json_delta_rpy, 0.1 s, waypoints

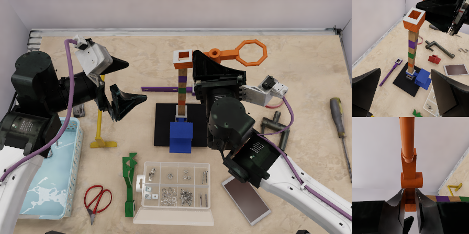R 379 -44 400, 100 -2 -2, -2 -17 -99, 16. L 343 107 381, 48 -86 -17, -87 -49 -1, 88. Camera -7 1 983, 40 2 -92, 0 -100 -2

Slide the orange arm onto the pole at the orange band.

{"right": {"position": {"x": -1.8, "y": 1.4, "z": 7.2}, "rotation": {"roll": 2.3, "pitch": -2.1, "yaw": -0.2}, "grip": 0.00}, "left": {"position": {"x": -1.1, "y": -0.5, "z": 0.2}, "rotation": {"roll": 0.3, "pitch": 0.4, "yaw": -0.2}, "grip": 1.00}}
